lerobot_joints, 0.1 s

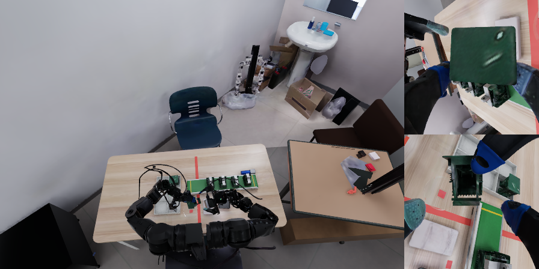R joints 23 52 -51 103 -7 42 12, 225 -19 197, 10 82 -57, 86 22 46, 81. L joints -49 -43 69 80 68 4 -70, 234 45 182, -29 -70 -65, 26 60 -76, 61. Camera -148 -29 1396, 57 -1 -82, -7 -100 -3
{"right_j1.pos": 22.6, "right_j2.pos": 52.1, "right_j3.pos": -51.4, "right_j4.pos": 103.0, "right_j5.pos": -7.4, "right_j6.pos": 41.8, "right_j7.pos": 11.5, "right_grip.pos": 87, "left_j1.pos": -48.8, "left_j2.pos": -43.3, "left_j3.pos": 69.4, "left_j4.pos": 80.3, "left_j5.pos": 67.8, "left_j6.pos": 4.3, "left_j7.pos": -70.5, "left_grip.pos": 65}

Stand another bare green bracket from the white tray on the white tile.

{"right_j1.pos": 28.2, "right_j2.pos": 47.6, "right_j3.pos": -61.3, "right_j4.pos": 99.0, "right_j5.pos": -6.2, "right_j6.pos": 36.5, "right_j7.pos": 8.3, "right_grip.pos": 82, "left_j1.pos": -48.3, "left_j2.pos": -43.5, "left_j3.pos": 68.7, "left_j4.pos": 80.0, "left_j5.pos": 67.7, "left_j6.pos": 4.9, "left_j7.pos": -70.6, "left_grip.pos": 21}
